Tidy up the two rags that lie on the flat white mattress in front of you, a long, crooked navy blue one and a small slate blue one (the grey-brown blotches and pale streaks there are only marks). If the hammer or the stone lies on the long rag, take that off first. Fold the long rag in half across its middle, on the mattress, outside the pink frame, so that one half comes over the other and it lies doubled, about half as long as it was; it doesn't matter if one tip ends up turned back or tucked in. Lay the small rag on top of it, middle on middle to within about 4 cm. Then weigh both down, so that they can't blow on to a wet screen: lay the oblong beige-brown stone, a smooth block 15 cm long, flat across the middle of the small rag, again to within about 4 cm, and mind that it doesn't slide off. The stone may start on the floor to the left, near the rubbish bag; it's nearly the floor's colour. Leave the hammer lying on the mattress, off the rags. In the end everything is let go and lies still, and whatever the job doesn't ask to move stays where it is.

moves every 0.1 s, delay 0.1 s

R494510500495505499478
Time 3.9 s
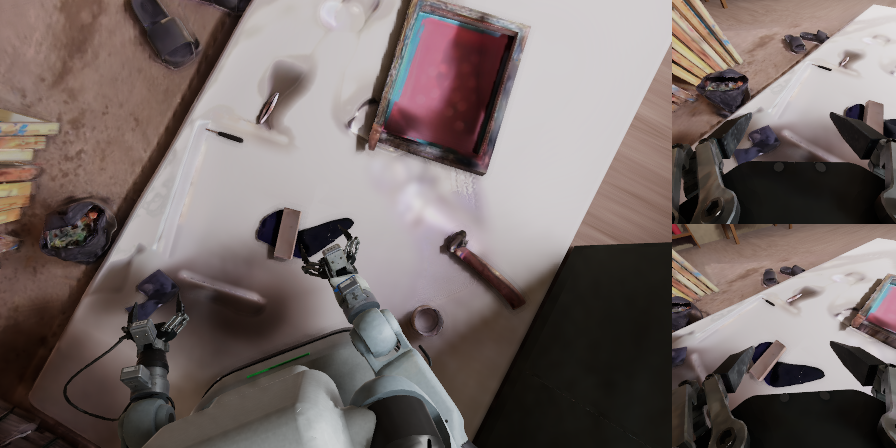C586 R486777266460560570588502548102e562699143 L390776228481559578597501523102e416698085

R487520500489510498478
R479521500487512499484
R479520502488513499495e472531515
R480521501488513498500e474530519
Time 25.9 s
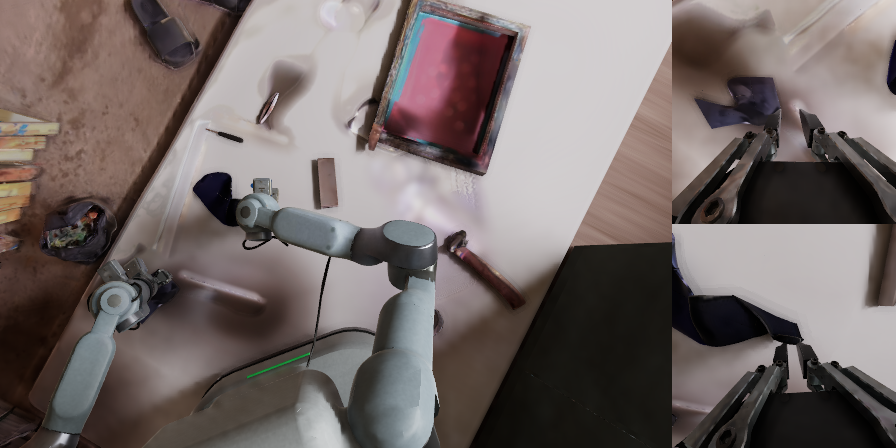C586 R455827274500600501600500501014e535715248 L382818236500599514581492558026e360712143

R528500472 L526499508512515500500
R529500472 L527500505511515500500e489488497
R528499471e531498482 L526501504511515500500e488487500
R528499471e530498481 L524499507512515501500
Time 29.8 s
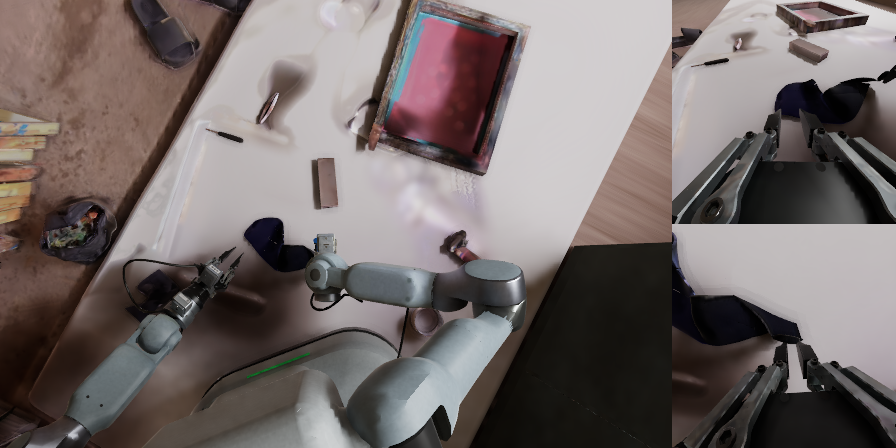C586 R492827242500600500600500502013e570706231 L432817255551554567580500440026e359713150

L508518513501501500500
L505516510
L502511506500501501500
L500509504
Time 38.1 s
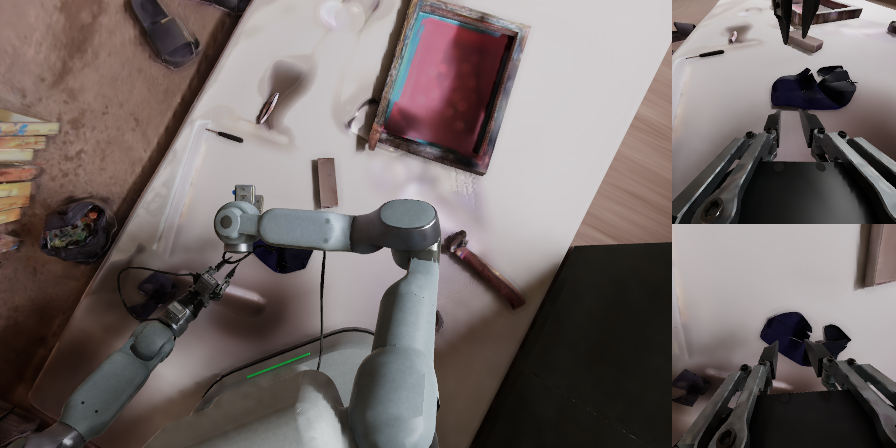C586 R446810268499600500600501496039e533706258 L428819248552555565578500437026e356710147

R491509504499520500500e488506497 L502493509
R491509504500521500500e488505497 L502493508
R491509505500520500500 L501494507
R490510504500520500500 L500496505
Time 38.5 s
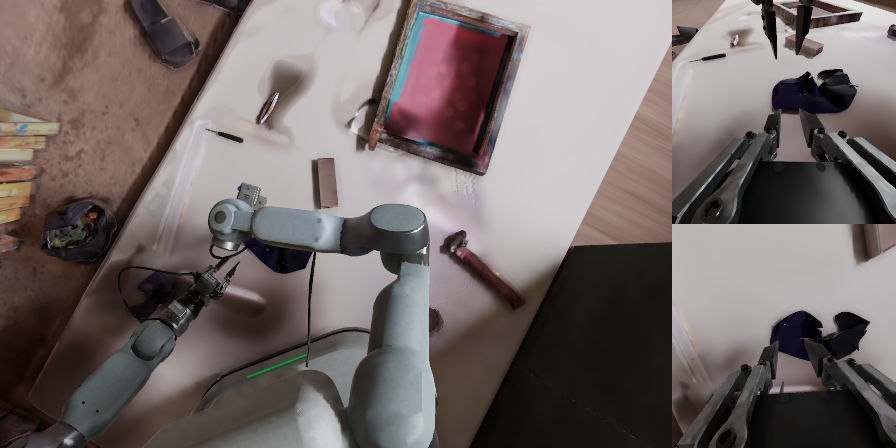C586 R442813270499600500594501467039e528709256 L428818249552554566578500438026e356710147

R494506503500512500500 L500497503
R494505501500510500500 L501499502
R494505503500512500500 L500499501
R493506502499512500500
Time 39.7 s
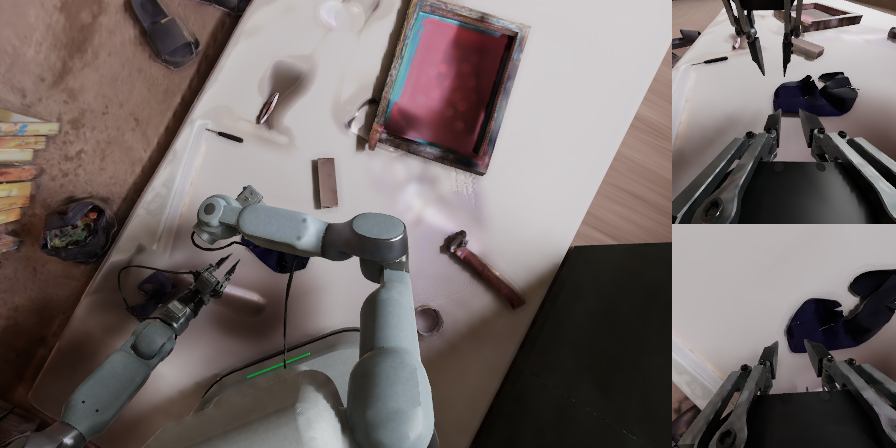C586 R436818273500600500572500430039e520714252 L428817250552553567578501438026e356710148

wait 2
R499502497500493500500
R498504494501487500500
R498506494501484500500
R497506495500483500500
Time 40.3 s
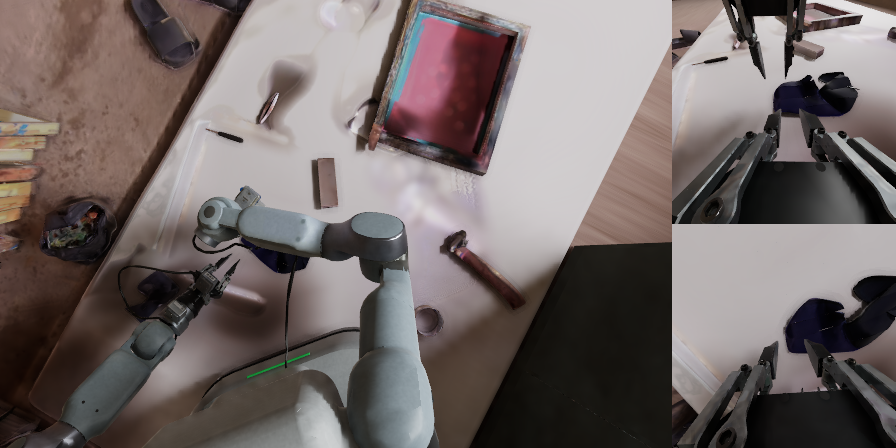C586 R436820271499600500579500439039e519714253 L428817250552553567578501438026e356710148

R498512497500490500500
R499517499501497500500
R501518497
R502516497
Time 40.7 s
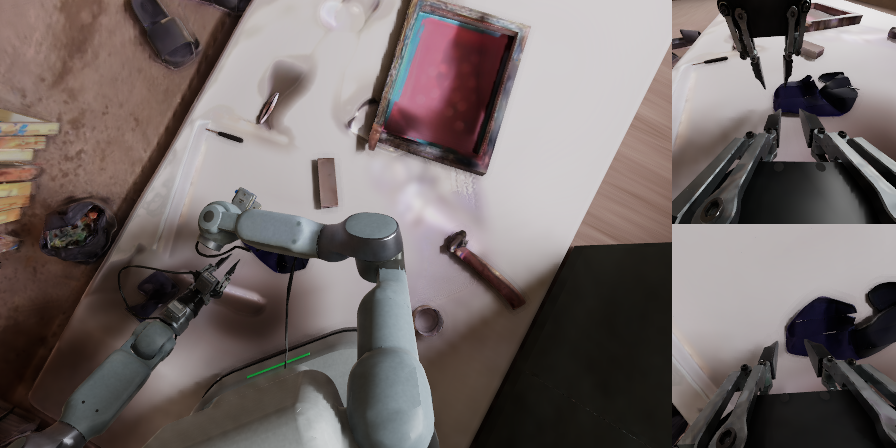C586 R434824270499600500586501449039e517714253 L428817250552553567578501438026e356710148

R501512499
R502510500
R501509500
R501509500
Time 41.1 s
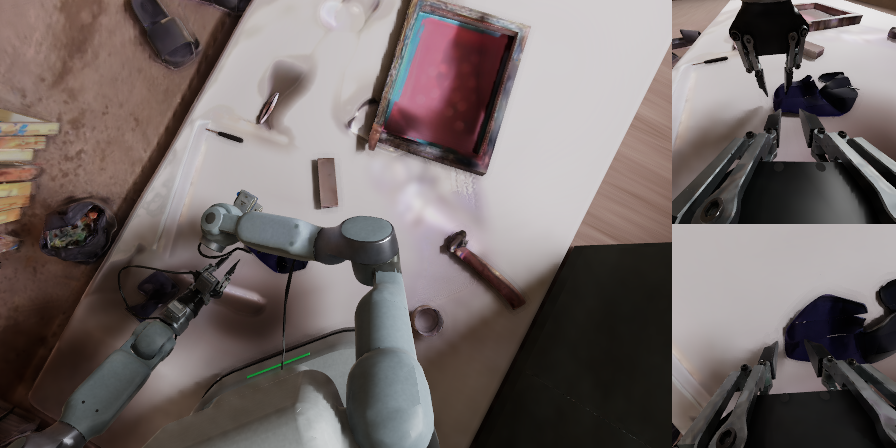C586 R434829269499600500586501449039e515715251 L428817250552553567578501438026e356710148

R501508500
R501508500
R501506500
R502504499
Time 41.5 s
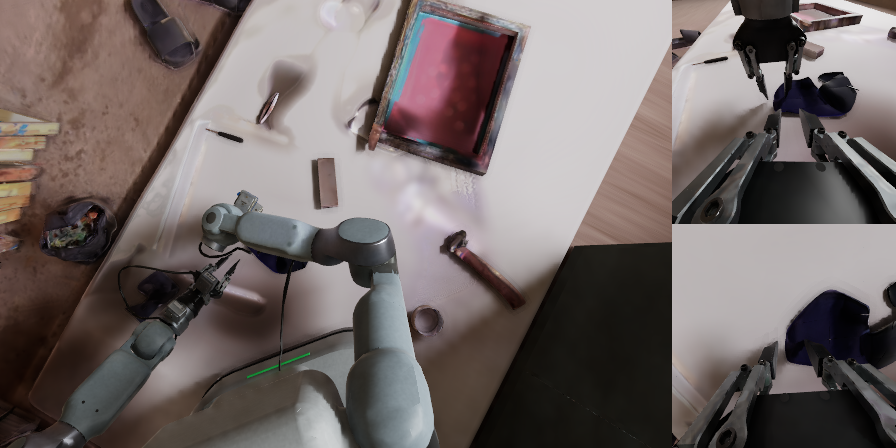C586 R434831270499600500586501449040e514716250 L428817250552553567578501438026e356710148

R502504499
R502504499
R502504499
R502504499
R502504499
R502504499
R502504499
R502504499
R502504499
R502504499
R502504499
R502504499500499500460
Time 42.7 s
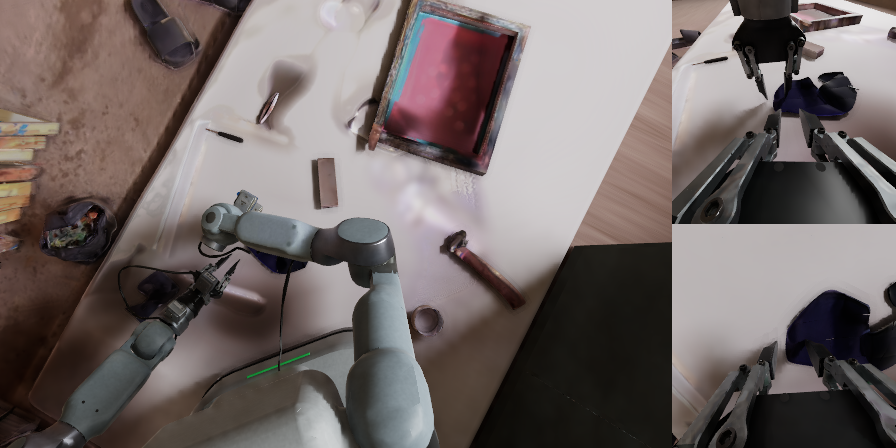C586 R434831270499600500586501449041e514716250 L428817250552553567578501438026e356710148

R502504499500499500460
R503502499500499499469
R506502498500500498488
R504500499500500499489
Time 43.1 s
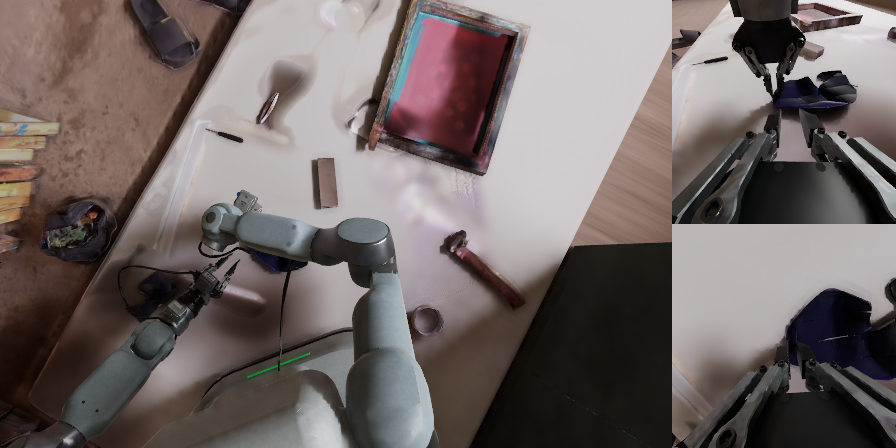C586 R434831269499600500586501449011e514716250 L428817250552553567578501438026e356710148

R503500499500500500489
R503501499500500500489
R503489499
R503478499
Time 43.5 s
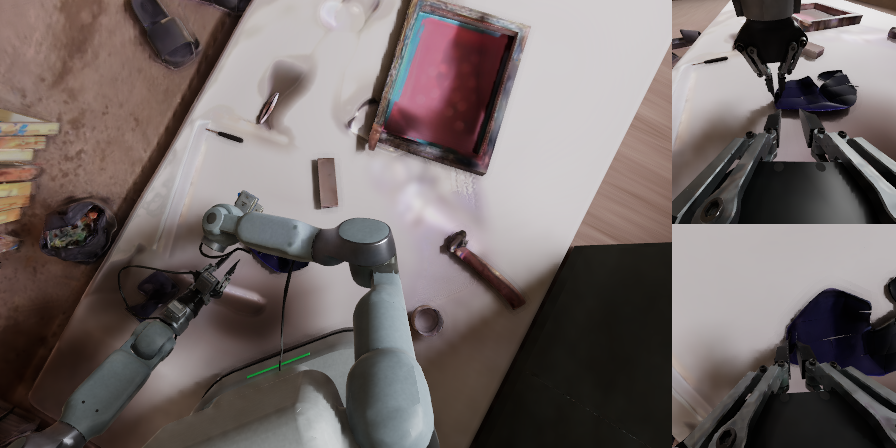C586 R435831269499600500586501449011e515716251 L428817250552553567578501438026e356710148

R505465498
R508458496
R505472497
R498489498
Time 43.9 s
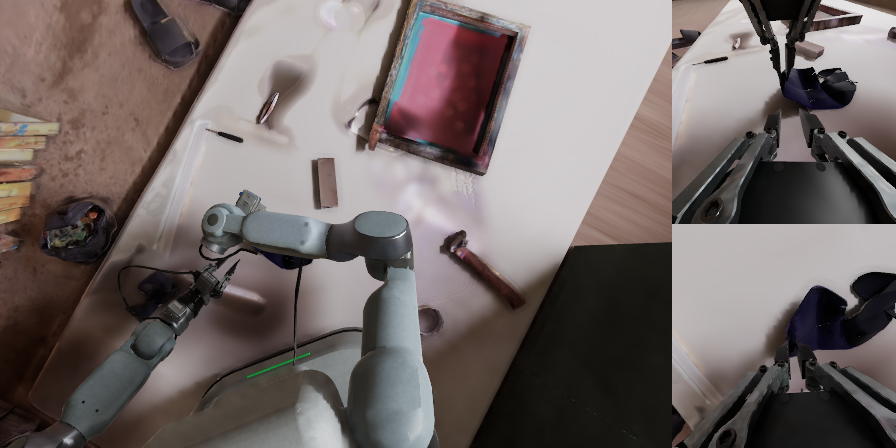C586 R438819268500600500586500449011e522713254 L428817250552553567578501438026e356710148

R498498498
hold
hold
R506484496
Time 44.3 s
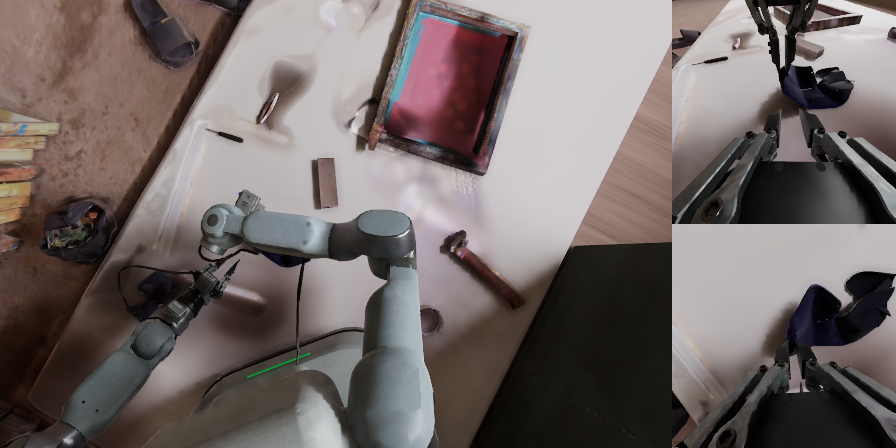C586 R438817268499600500586501449011e523712254 L428817250552553567578501438026e356710148

R513469494
R518455492
R520447489
R522445487
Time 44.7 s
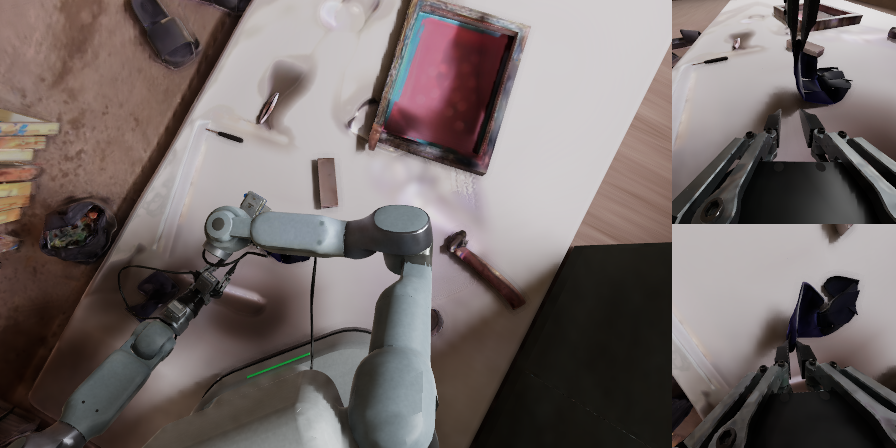C586 R445805265500600500586499448011e532708257 L428817250552553567578501438026e356710148

R523446486
R526447485e531469513
R527448484e531466513
R532452484
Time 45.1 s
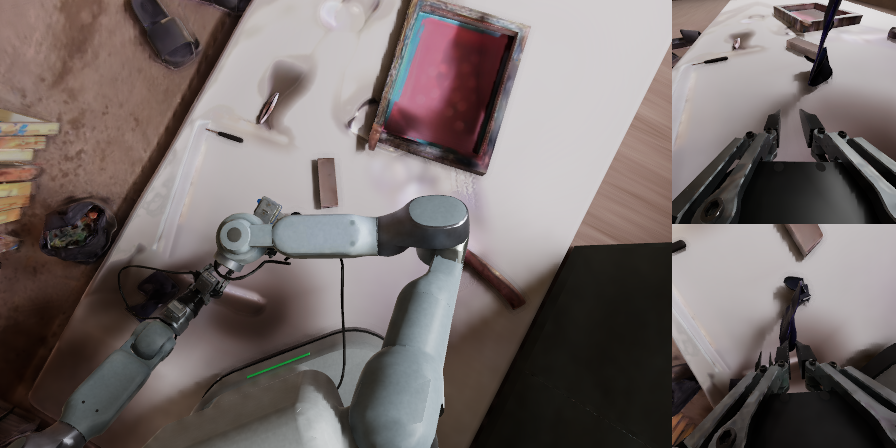C586 R456784259500600499585500448011e546698260 L428817250552553567578501438026e356710148

R534455481
R534463481
R531470483e531471496
R523481486e522476499
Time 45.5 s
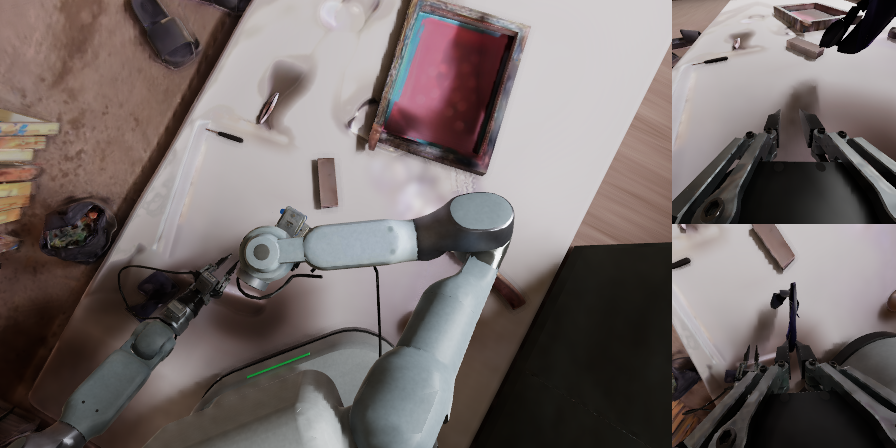C586 R470768252500600500586500449011e559688260 L428817250552553567578501438026e356710148

R514489493
R508494495
R507495497
R506496497
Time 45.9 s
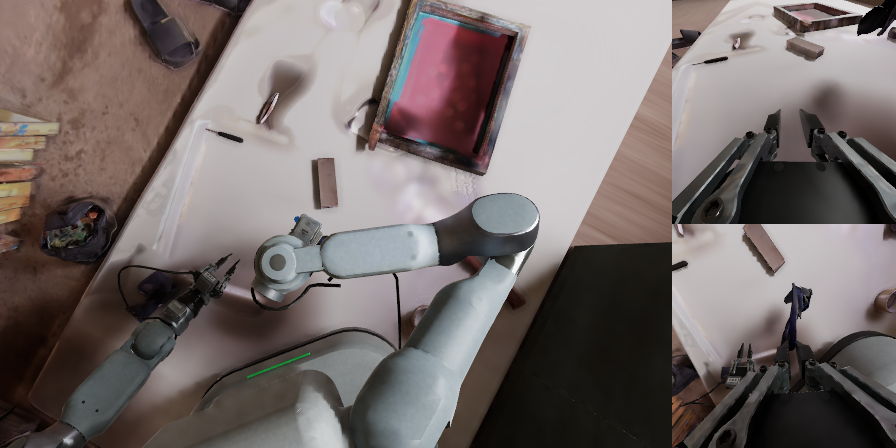C586 R476764248499600500586500449011e565681259 L428817250552553567578501438026e356710148

R505496498e504489503
R505496497e504488503
R506496498
R504497498
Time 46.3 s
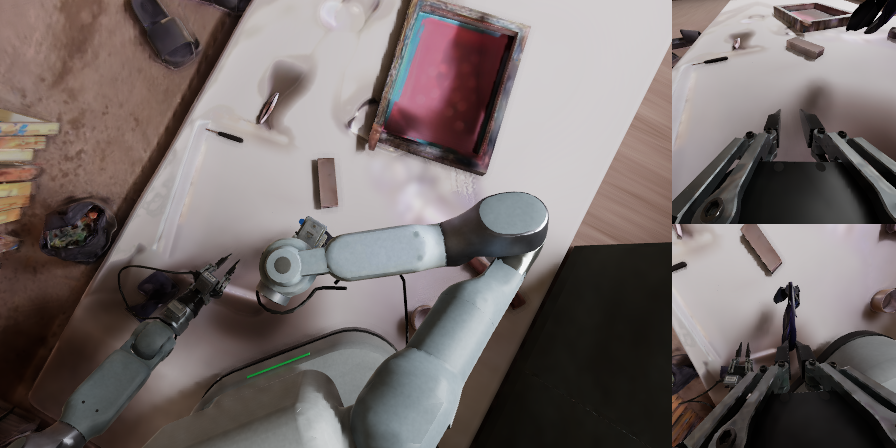C586 R478762247499600500586501449011e567678259 L428817250552553567578501438026e356710148

hold
hold
hold
hold
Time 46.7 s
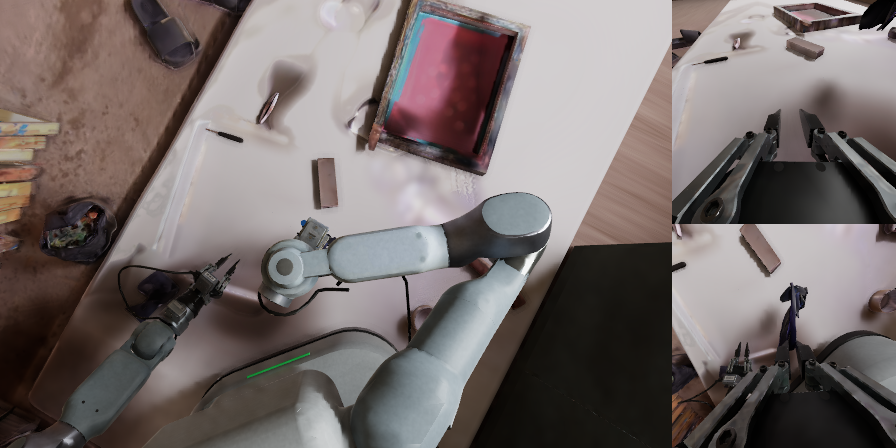C586 R478762247499600500586501449010e568678259 L428817250552553567578501438026e356710148

hold
hold
hold
hold
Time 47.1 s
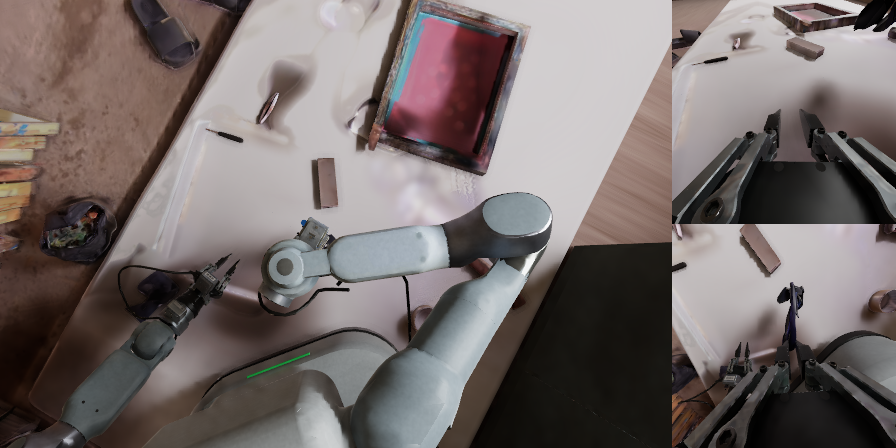C586 R478762247499600500586501449010e568678259 L428817250552553567578501438026e356710148

hold
hold
hold
hold
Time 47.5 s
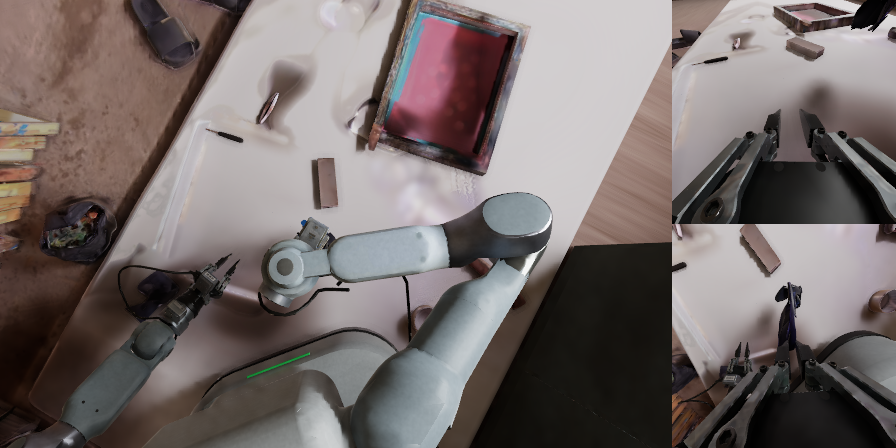C586 R478762247499600500586501449010e568678259 L428817250552553567578501438026e356710148

hold
hold
hold
hold
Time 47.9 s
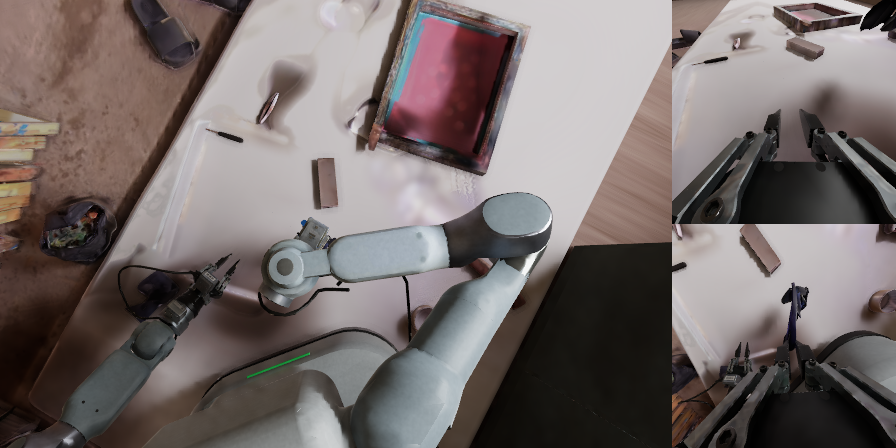C586 R478762247499600500586501449010e568678259 L428817250552553567578501438026e356710148

hold
hold
hold
hold
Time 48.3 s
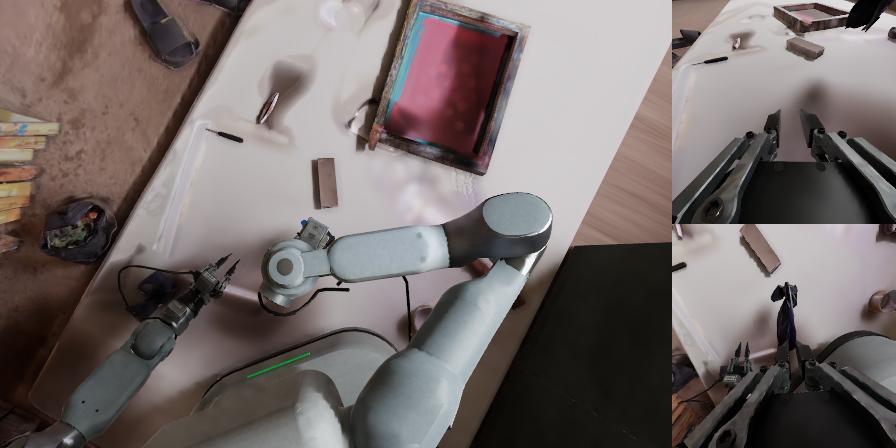C586 R478762247499600500586501449010e568678259 L428817250552553567578501438026e356710148

hold
hold
hold
hold
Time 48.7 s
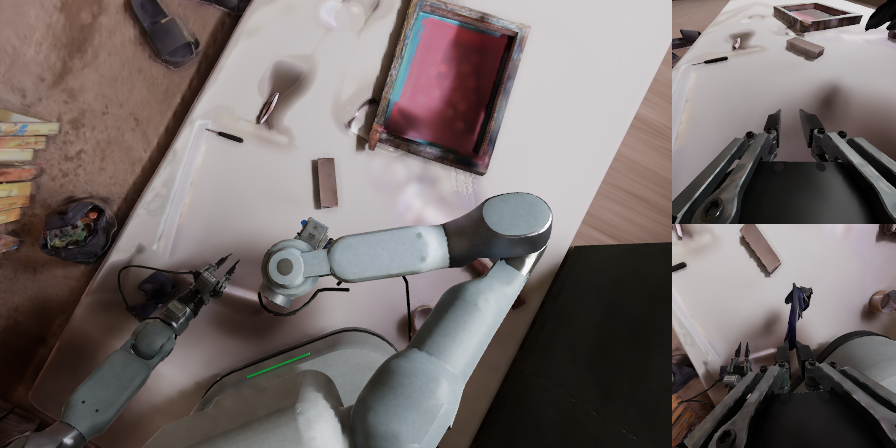C586 R478762247499600500586501449010e568678259 L428817250552553567578501438026e356710148

hold
hold
hold
hold
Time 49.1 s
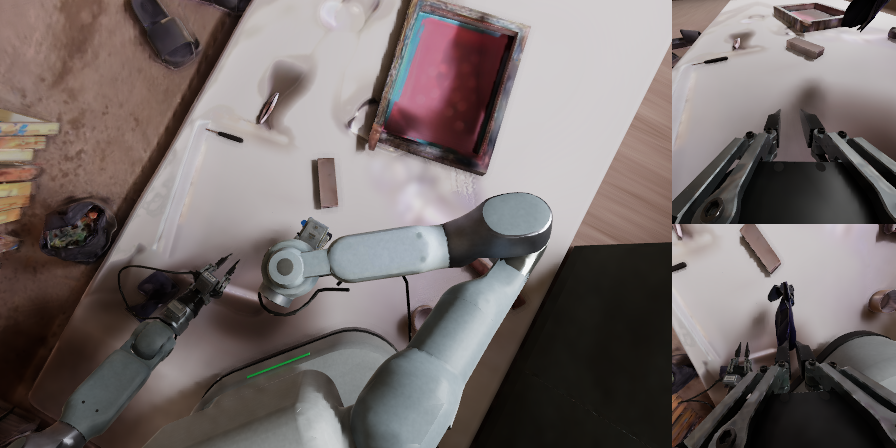C586 R478762247499600500586501449010e568678259 L428817250552553567578501438026e356710148

hold
hold
hold
hold
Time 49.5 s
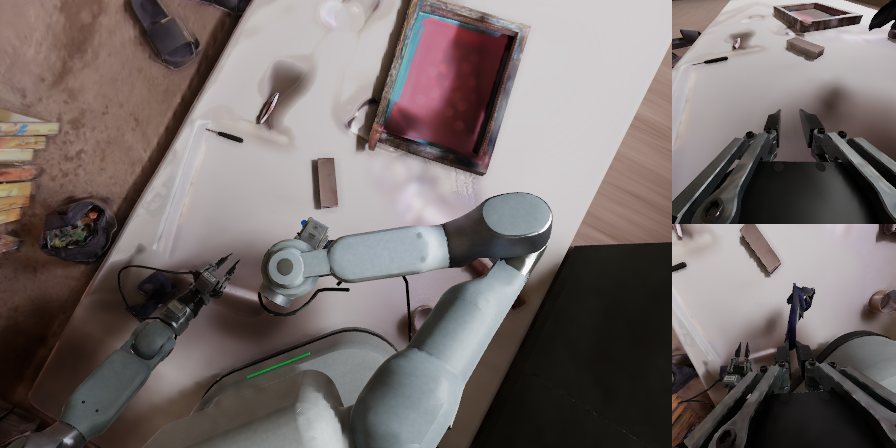C586 R478762247499600500586501449010e567678259 L428817250552553567578501438026e357710147

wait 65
R490508506 L505499492500495500500
R479515511 L510497485500490500500
R473519514 L518497475499489499500
R474520514 L519495475499488499500
R474521514 L518495475499488499500
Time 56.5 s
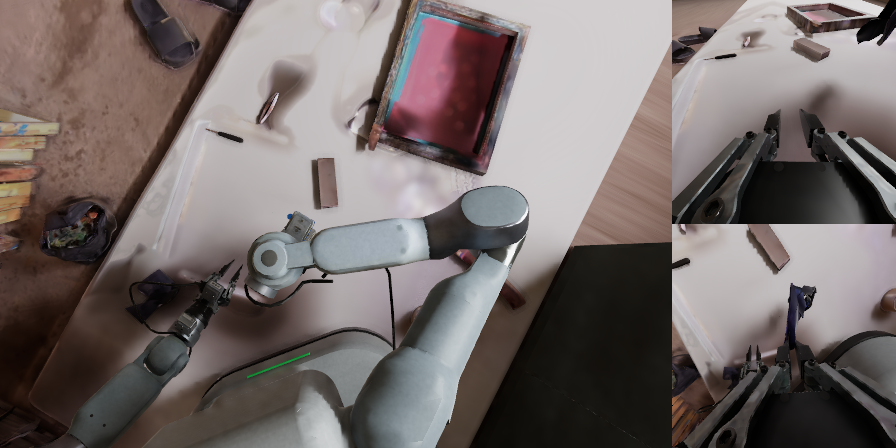C586 R470767251499600500586501449009e560682262 L431816245542553574587502450026e358711141

R474521514 L519495476500488498500
R474521514 L514497485500493498500
R475521515 L508499493
R475521514
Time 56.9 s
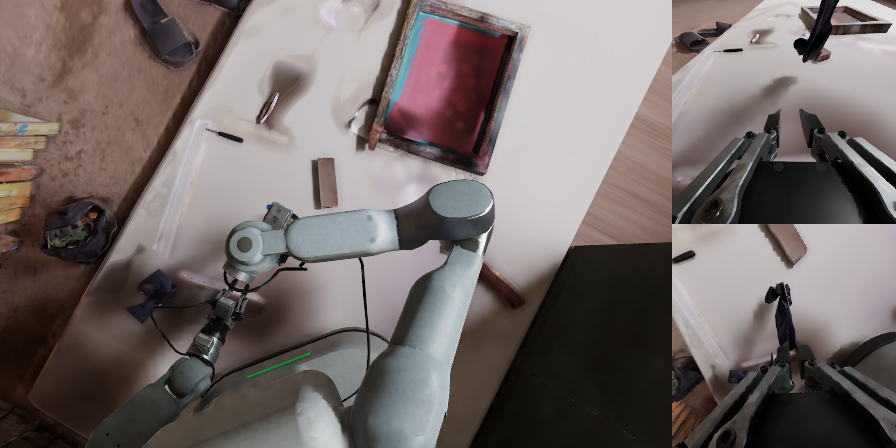C586 R459775256499600500586501449009e549688265 L436815237533553578592500461026e362712135

R475522514
R475523514
R476523514
R477523513
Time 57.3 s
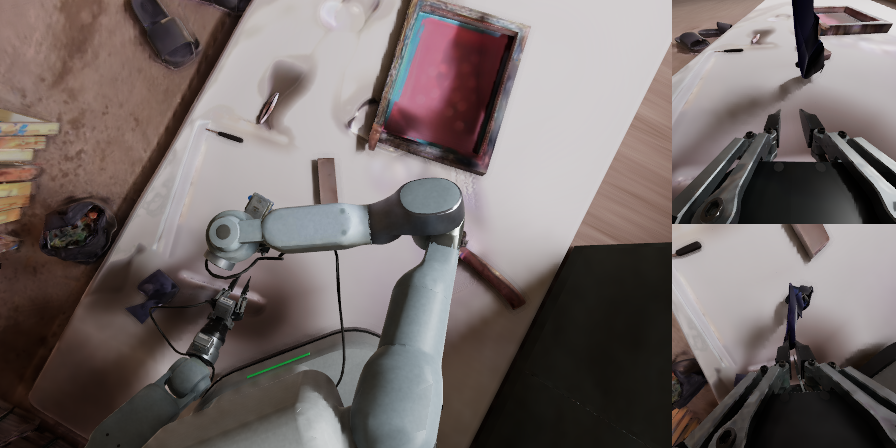C586 R449783262499600500586501449009e539693267 L436815238533553578592500461026e362712135

R476524513
R476523513
R476523513
R487514508
